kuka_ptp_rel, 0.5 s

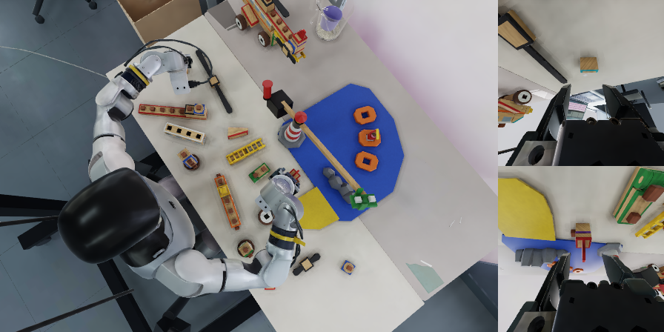R joints -57 -47 34 3 -53 -57 72, 340 -115 92, 47 7 -88, -8 100 4, 47. L joints -44 66 -24 31 57 -34 -70, 310 384 66, 24 43 -87, -86 51 2, 47. Camera 177 -135 900, 11 15 -98, 78 -63 0

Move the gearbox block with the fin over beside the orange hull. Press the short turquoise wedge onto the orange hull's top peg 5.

R: PTP_REL {A1 -0.09, A2 1.14, A3 0.94, A4 2.34, A5 -3.94, A6 -0.87, A7 -2.99}
L: PTP_REL {A1 0.33, A2 0.03, A3 0.38, A4 -0.40, A5 -0.03, A6 0.06, A7 -0.22}
L: GRIP(46.6)
